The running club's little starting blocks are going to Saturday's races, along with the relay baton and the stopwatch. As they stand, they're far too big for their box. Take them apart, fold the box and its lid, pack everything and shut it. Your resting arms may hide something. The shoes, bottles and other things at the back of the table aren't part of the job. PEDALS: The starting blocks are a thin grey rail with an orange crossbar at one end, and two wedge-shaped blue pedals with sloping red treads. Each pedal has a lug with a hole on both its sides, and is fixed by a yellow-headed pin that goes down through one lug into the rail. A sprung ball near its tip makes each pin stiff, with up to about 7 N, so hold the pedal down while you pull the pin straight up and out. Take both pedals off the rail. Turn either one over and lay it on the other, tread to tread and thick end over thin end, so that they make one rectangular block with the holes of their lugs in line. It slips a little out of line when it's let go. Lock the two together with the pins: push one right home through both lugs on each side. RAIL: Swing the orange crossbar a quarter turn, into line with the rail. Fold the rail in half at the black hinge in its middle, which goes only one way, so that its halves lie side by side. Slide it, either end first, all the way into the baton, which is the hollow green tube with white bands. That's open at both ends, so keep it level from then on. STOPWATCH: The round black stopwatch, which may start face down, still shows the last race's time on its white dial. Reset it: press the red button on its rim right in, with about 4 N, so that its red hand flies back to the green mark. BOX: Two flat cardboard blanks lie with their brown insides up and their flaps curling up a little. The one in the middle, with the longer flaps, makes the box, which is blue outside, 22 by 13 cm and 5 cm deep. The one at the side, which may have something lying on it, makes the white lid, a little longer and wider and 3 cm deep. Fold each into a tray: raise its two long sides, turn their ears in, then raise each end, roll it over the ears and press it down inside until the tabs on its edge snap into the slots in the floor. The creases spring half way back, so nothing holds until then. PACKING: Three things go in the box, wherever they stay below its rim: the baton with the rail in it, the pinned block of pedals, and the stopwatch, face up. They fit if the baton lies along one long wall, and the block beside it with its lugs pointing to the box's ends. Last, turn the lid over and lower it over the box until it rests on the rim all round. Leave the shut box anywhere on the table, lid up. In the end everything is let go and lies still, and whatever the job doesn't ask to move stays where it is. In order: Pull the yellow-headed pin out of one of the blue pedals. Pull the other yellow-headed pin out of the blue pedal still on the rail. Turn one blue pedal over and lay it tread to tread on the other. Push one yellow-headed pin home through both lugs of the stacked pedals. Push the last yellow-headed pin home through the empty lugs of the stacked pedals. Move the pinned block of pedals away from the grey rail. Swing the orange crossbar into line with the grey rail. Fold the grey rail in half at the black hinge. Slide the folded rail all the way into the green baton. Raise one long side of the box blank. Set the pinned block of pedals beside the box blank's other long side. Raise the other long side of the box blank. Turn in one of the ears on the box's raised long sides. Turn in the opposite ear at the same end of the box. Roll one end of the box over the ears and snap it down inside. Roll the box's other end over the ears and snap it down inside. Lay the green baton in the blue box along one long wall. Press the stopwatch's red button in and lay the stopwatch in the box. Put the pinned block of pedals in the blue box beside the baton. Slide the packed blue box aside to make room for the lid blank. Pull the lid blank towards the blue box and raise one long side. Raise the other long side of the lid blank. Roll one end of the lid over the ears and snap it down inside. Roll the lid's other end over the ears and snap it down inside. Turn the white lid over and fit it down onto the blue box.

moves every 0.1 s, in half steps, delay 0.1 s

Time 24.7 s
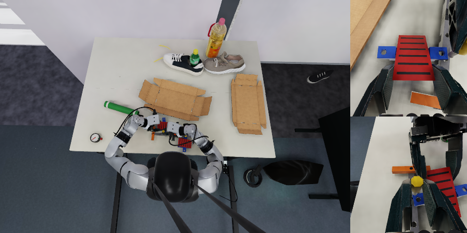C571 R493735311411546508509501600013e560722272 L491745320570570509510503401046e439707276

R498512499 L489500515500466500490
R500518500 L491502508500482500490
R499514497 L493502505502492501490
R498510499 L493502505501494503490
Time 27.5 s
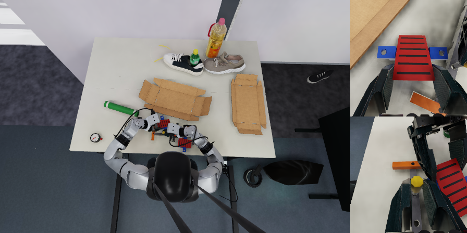C571 R493739311411545508509501600013e561724270 L490745322568570522528503404046e438708273

R500516500
R500516500
R501512498
R501508498
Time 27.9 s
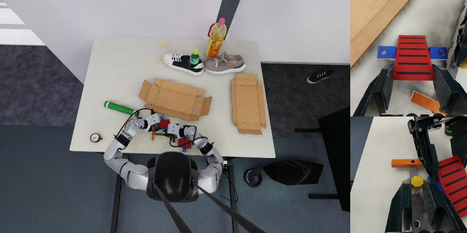C571 R493741311411545508509501600013e561724269 L490745322568570522528503404046e438708273

R501504498
R500504500
R500504500
hold
hold
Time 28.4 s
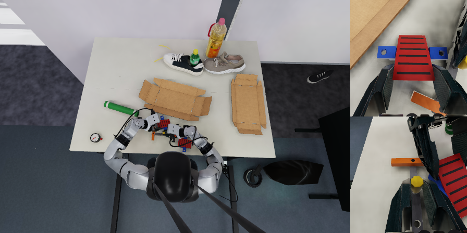C571 R493742311411545508509501600013e560724269 L490745322568570522528503404046e438708273

hold
R502500501498500499508
R501500503
R500500504500500500514 L497502501500500500519
R500500504502500501506 L497502501500500500519
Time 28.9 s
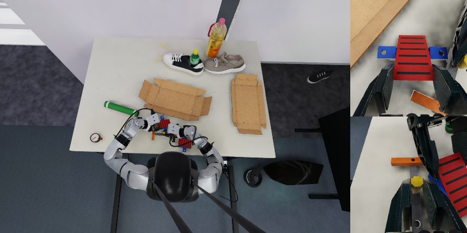C571 R494742311411546507509502600016e561724270 L490745323568570522528503404047e438707273

R512460502 L486456497500500500515
R523418499 L486406492
R549426495501500503506 L508408477500510496500
R565458491498500503506 L539440463499518493500
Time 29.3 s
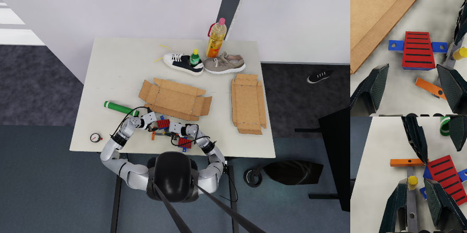C571 R497736312412547508510501600021e563722270 L485738323565572524530505405063e436703273

R577482490 L552466453498522495500
R551484494 L537476468500516496500
R551484494504498505500 L541484464499520497500
R561486493504498505500 L554490457500524496500
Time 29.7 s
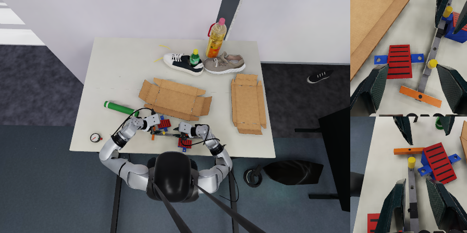C571 R509734310412547508511503599025e570719266 L491732316568572517521503402063e435701274

R579490494 L567492446500530496500
R554486498 L550496457499522497500
R550494501505500503507 L551496455499522497500
R549502498503500502507 L554498453499524497500
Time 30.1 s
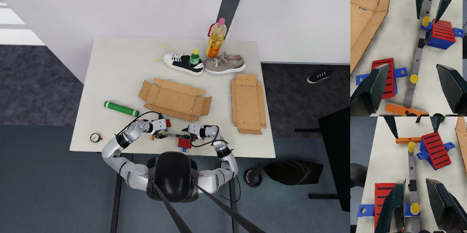C571 R520734308412547508510502599026e575717260 L500732309570571509509504400063e438703276

R554508498 L559496448499526497500
R546504500 L548498456498522499500
R528500504 L537506463498516499500
R514496503 L530512471498514499500
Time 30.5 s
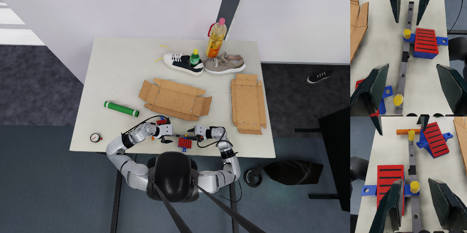C571 R528736308412547508510503599031e577716257 L508732302571571500497504400063e441705280

R505494503 L524512477498512499500
R505494503 L520510481498510499500
R503494502 L517506486501508498500
R503494502 L517506486502508497500
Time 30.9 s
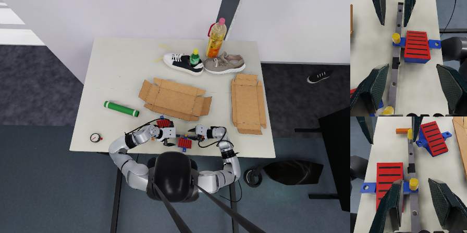C571 R528736308412546508510502599031e577716257 L511734299570571496492502400063e443706281

R503496502e509488500 L517506486502508497500
Re509488500 L520506486501510498500
L519504487501508498500
L512500491501506498500
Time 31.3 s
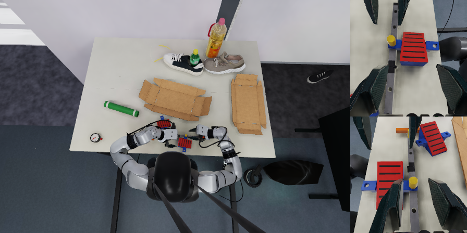C571 R529735308412547508510501600031e578715256 L513736297570571494489502401063e444707281

L506498497
L505498496
L505498496
L506496497
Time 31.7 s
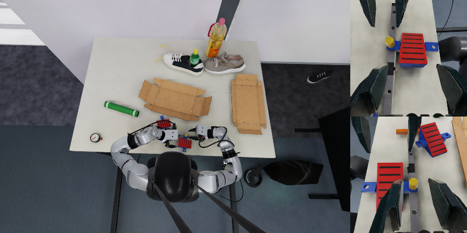C571 R529735308412546508510502599031e578715256 L514736297570571494489502401063e445708281

L505496496
L504498497
hold
hold
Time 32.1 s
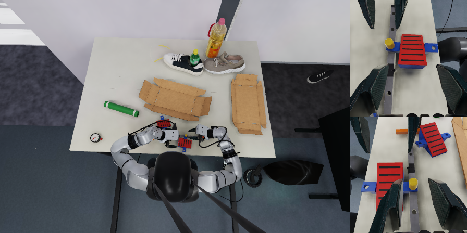C571 R529735308412546508510502599031e578715257 L514736296570571493488503401063e445708281

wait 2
R491518500 L507518499500502500500
R482532499499502502500 L513534498500504500500
R480540498 L514542499
R488530498 L507532499
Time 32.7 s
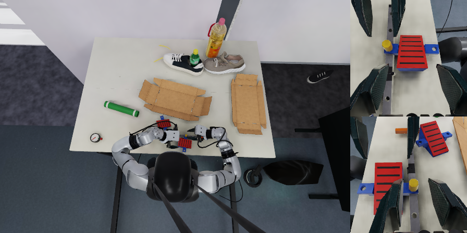C571 R527738308411545509510502599031e577716256 L516739296571570492486503401063e446709281

R492524498 L510524499
R494520499 L512520500
R494518499 L514518499
R494518499 L512518500500500500500
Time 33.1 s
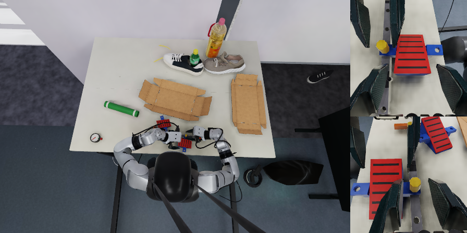C571 R526741308411545509511502599031e576718256 L518743296571570491485503401063e448711281

R494516499 L510516499
R494512499 L504512500
R497508498 L503508499
R497504498
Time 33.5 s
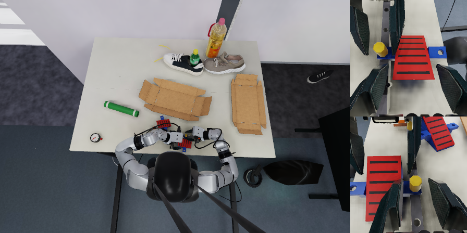C571 R525744308411546509511502599031e575719256 L520745296571570491484503401063e449712281

R497502498
R497502498
R497502498500500500469 L498502499500500500460
R497502496500500500469 L500502500500500500460
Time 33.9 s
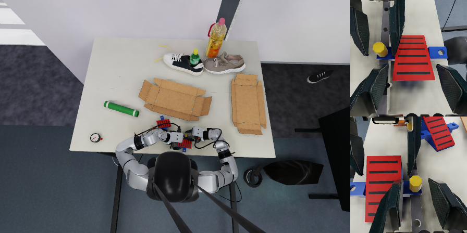C571 R525744308411546509511502599025e575719256 L520745295571570491485503401056e449713281

R499502497500500500482 L500500500500500500460
R501502498500500500488 L498500499500500500460
R501502498500500500488 L498500499499500502460
R500502500500500500488 L498500499499500502460
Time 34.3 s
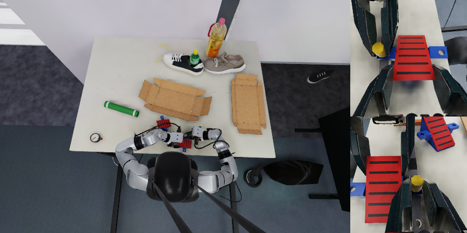C571 R525744308411546509511501599013e575719256 L520745296571570491485503401046e449713281

hold
hold
L497506498
L492510498498498503490
L492510498
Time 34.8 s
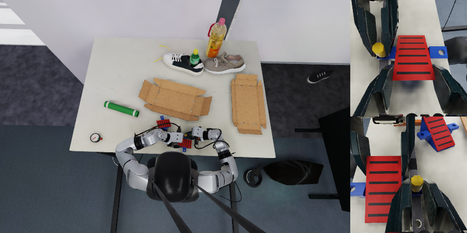C571 R525744308411545509511501599013e575719256 L520745296571570491485504401046e449713281

L494510499
L493510496
L493510496
L493510496
L493510496495498504490
L493510496495498504490
L495510497
L494510499
R500492500 L494510499
R498484499 L495510497
R500472500 L494510499
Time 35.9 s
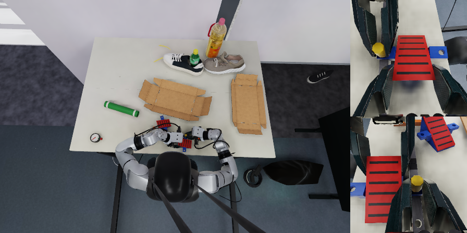C571 R525744308412546509511502599013e575719256 L520745296571570492485504401046e449713281

R499460502 L494510499
R499448502 L494510499
R499448502 L492510498
R499462502 L492510498
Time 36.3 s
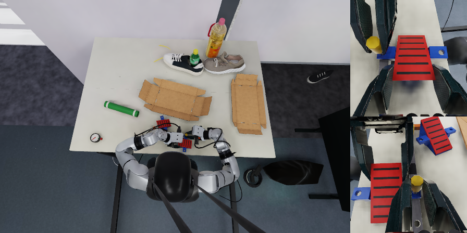C571 R525739308412547510512503599013e577717257 L520745295571570491484503401046e449713281

R499478502 L494510499
R501488503 L497502501499498502490
R501490503 L499496502500500500490
R501490503 L484496500
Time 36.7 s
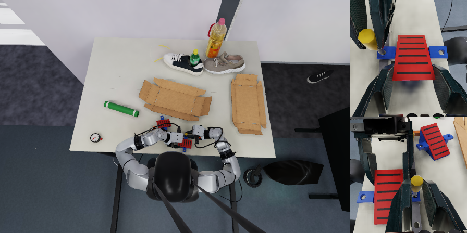C571 R525736308412546509512503599013e577716257 L520745295571570491484503401046e449713281

R501490503 L470496499500496500490
R499492502 L460496498
R499496502 L461496496501496498490
L477498496
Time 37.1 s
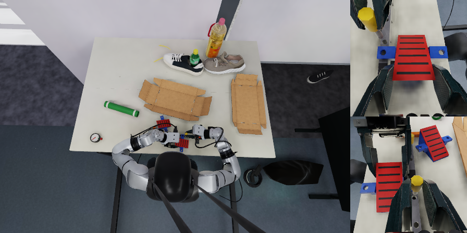C571 R525735308411546510512502599013e577716257 L515745296570571494487504401046e445711279

L490500497
hold
hold
hold
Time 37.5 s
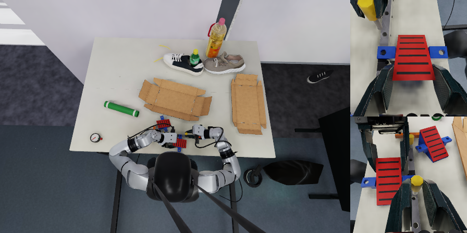C571 R524735308411545510511501599013e577716257 L513745296571570494488504401046e443711277

hold
hold
L501500498500502500515
L501500498500500500515
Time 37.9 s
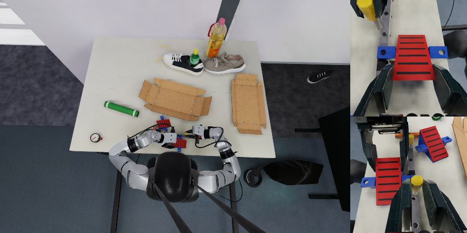C571 R524735308411545510511501599013e577716257 L513745295571570494488504401046e442711277

L500500500500500500512
L503498504
L503496504
L503496504
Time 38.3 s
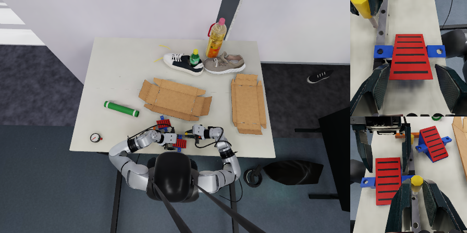C571 R524735308411545510512501599013e577716257 L512745295571571493487503401059e442710277

L503496504
L496468503
L489440503
L486422497
R477500501 L470438513496492500500
R452500503 L455454532496484500500
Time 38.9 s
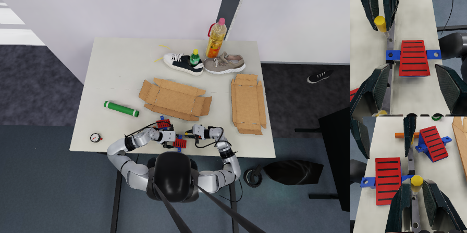C571 R524735308411545510511501599013e577716258 L510736296571571495488505401059e441707278

R451502502 L457472536496482500500
R453504501 L456486542497480498500
R453506501499498497490 L452494549498476499500
R449504501 L443498557498472499500
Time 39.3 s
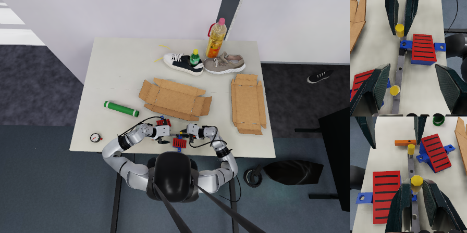C571 R516734309411545509511501599013e574718261 L503731303571571502499504400059e437702276

R449506501 L442496562501472498500
R452508500 L443496560501472498500
R458506502498498499490 L449496554503476499500
R468506500 L456498546502480501500
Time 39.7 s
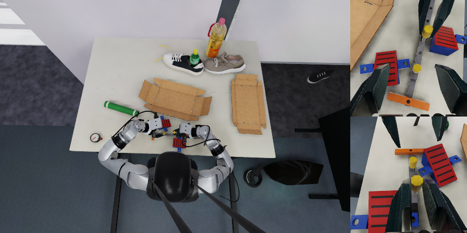C571 R507734310411545508510501600013e571719265 L493731312570570512515502401059e434701273

R479510500 L464506535502484501500
R489514499 L471512527502488501500
R496512500 L476514523502490501500
R496510500 L479510520502492501500
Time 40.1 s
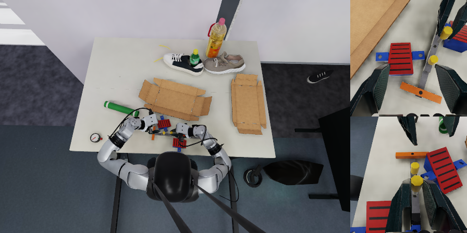C571 R504736310411545507509502600013e568720267 L488733317569570518523503403059e434700272

R494508499 L484510516500492500500
R494508499 L486512513499494502500
R494508499 L486512513499494502500
R497508498 L484512512499494502500
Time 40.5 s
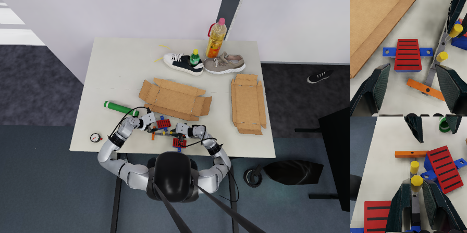C571 R504737310411545507509502600013e568721267 L486734320568570521527503404059e434701272

R495506497 L488508509
R497504498 L493506505
R497504498 L495502502
R497504498 L495502502
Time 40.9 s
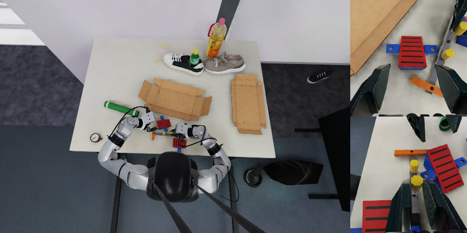C571 R504737310411545507509502600013e568721267 L485735321568570522528503404059e434701272

R497502498 L495502502
L495500502
L496500503
hold
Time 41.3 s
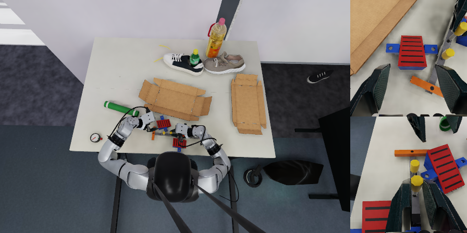C571 R504738310411545507509502600013e568721267 L485736321568570522528503404059e434702272

hold
hold
hold
R500504500
R499508502
R499506502
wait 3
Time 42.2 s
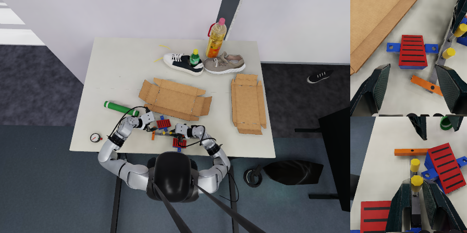C571 R503738310411546507509502600013e568721266 L484736321567570522529503404059e434701272

hold
R502504501
R503506502
R503508502
R502508501
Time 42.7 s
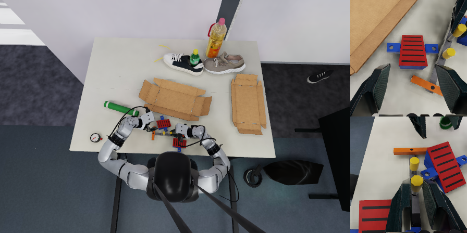C571 R504739310411545508509501600013e568721266 L484736321567570522529503404059e434701272

R500512500
R500516500
R500516500
R501512498
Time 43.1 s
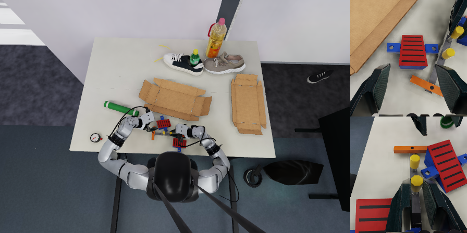C571 R503740310411544507509501600013e567722266 L484736321567570522529503404059e434701272

R504510497
R503504499
R503504499
R503504499
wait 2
R502502501499500497507
R501500503
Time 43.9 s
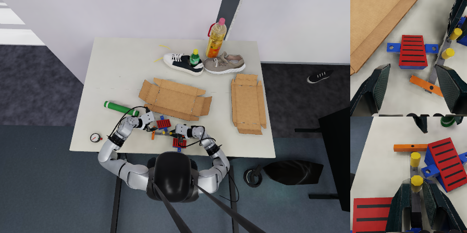C571 R504741310411545507509501600013e567722266 L484736321567570522529503404059e434701272

R500500504500500500514
R500498504502500501506
R503466504 L506522501
R504434500 L514542503503502499500
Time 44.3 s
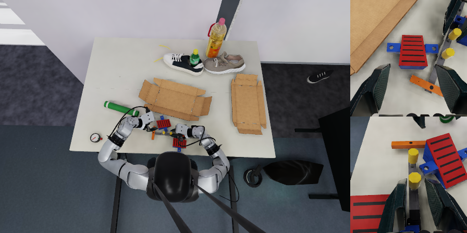C571 R504742311412546508510502599021e567722266 L484736321567570522529503404059e434702272

R504428500 L515546502
R520434497 L520540502
R534442496 L523532504
R540444495 L523530504
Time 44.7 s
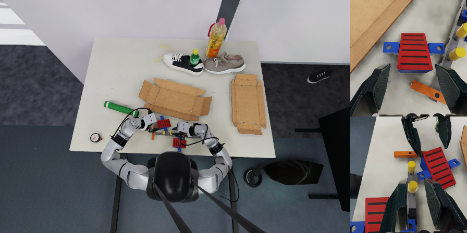C571 R507733311412547508510501600020e570718268 L487742322568570522528504404059e436705272

R521458496 L514518503
R517464498 L507510499
R519470499 L505504498
R521470500 L506502497
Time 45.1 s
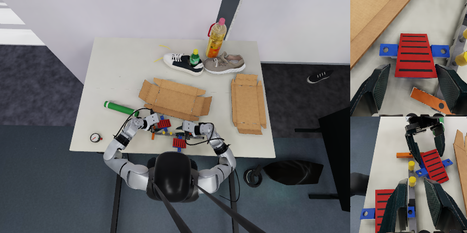C571 R512727310412546508510502600020e573715267 L489745323568570523528504404059e438707273

R516470500 L506502497
R514476499 L506502497
R512478500 L505500496
R512478500 L504500497
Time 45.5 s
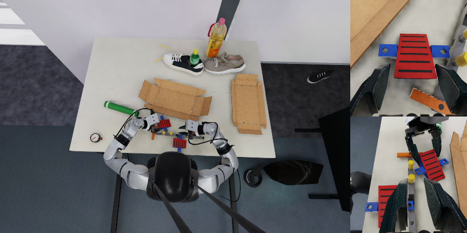C571 R516724310412546508509501600020e575713266 L489745323568570522528504404059e438707273

R512480500
R513480501
R509484500
R504488500
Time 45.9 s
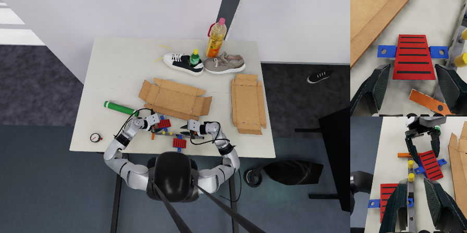C571 R518722310412546508509501600020e576712266 L490745323568570522528504404059e438707273

R502492501 L500500500500502500460
R502494501 L500500500500502500460
R501494503 L500500500500500500460
R499494502 L499500502500500500460
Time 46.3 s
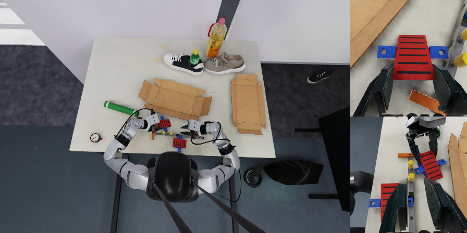C571 R518721310411546508509501600020e576712266 L490745323568570522527504404046e438707273

R499494502 L500500500499500502460
R499494502
R499496502
hold
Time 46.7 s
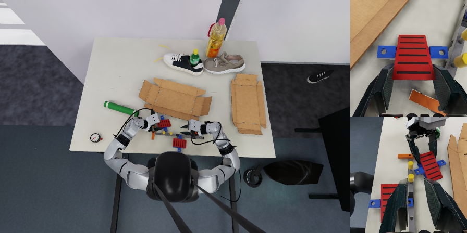C571 R518721310411545508509501600020e576712266 L490745323568570522527503404046e438707274

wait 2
L496470500
L494442499
L495416497
L500436496
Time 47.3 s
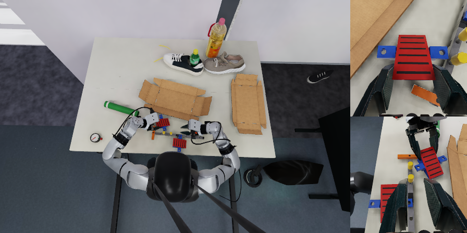C571 R518720310411545508509501600020e576712266 L488740323566572522527505404046e437705274

L501436494500500491490
L503428495501498487490
L501426498502498488490
R499488502494498515507 L507436495504498477490
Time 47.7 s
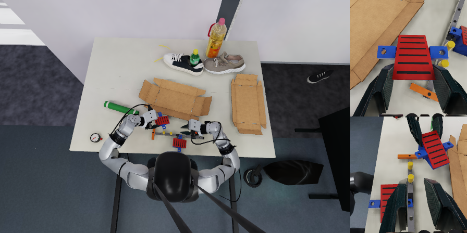C571 R518720310411545508509501600020e576712266 L488728322568569523528504404046e435700274

R499474506490496531507 L511444492505496466490
R498466508485494542510 L516442493509494455490
R500464509486494545507 L516438495513494452490
R500464509486492545509 L515436497514494451490
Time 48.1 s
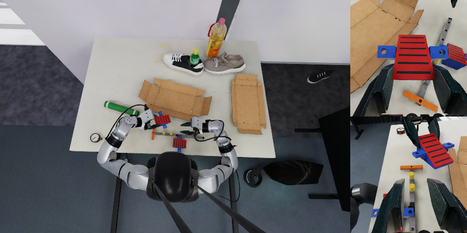C571 R517716311404529503506508600030e574714267 L489721320579556526531499405046e433701270

R500464509484492544506 L518434496514494451490
R500464509484492544509 L516434495514494451490
R498462508484492544507 L515436494513494452490
R498462508487492543509 L513436493513494452490
